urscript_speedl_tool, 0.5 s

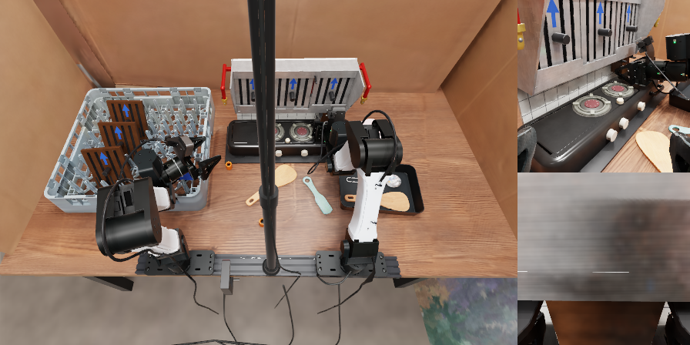R 247 781 705, -1 19 98, 100 0 1, 69. L -150 673 489, 81 0 58, 58 -2 -81, 81. Camera 880, 0 86 52, 100 1 0

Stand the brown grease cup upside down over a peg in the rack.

speedl(in_tool([0.000, 0.000, 0.000, 0.00, 0.00, 0.00]), a=5) # right
rq_move(51) # right
speedl(in_tool([0.000, 0.001, 0.000, 0.00, 0.00, 0.00]), a=5) # left
rq_move(16) # left
